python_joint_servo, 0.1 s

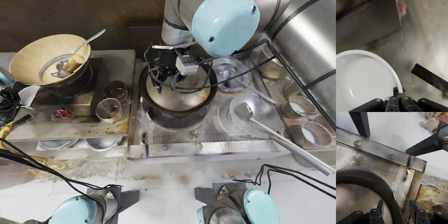R joints 107 -95 87 -82 -80 -3, 379 -3 381, -6 16 -99, -33 93 17, 45. L joints 127 -60 86 -122 -98 -33, 493 793 109, 16 -6 -99, -93 34 -17, 3. Camera 80 4 753, 48 -3 -88, -4 -100 1
right.servo_j([1.867, -1.650, 1.520, -1.427, -1.399, -0.050])
right.gripper.move(0.045)
left.servo_j([2.220, -1.040, 1.508, -2.130, -1.718, -0.582])
left.gripper.move(0.003)

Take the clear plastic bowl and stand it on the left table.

left.servo_j([2.220, -1.041, 1.508, -2.131, -1.719, -0.582])
left.gripper.move(0.043)
